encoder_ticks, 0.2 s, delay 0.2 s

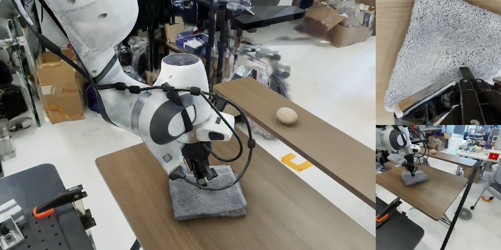R joints 6 46 2 -111 -15 166 20, 626 98 34, 15 0 -99, 0 100 0, 0. Camera 288 -429 625, 41 72 -55, 87 -49 0
2111,2570,2069,781,1882,3939,2278,0

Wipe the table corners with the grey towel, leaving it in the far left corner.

2075,2602,2075,820,1881,3942,2248,0
